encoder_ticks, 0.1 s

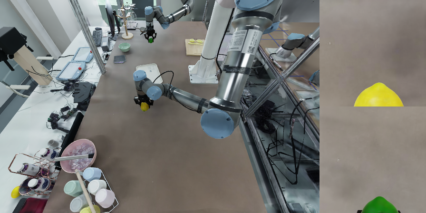R joints 54 -74 95 -80 125 -55, 534 -436 97, 0 0 -100, 98 17 0, 50. L joints -54 -101 -95 -105 -126 48, 512 467 89, -1 0 -100, -100 8 1, 62. Camera 377 1057 922, 2 -58 -81, -100 -3 -1
2665,1201,3128,1137,3465,1420,50,1434,896,963,850,619,2596,62

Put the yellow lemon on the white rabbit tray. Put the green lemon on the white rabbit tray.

2665,1201,3128,1137,3465,1420,9,1432,897,961,849,618,2596,21
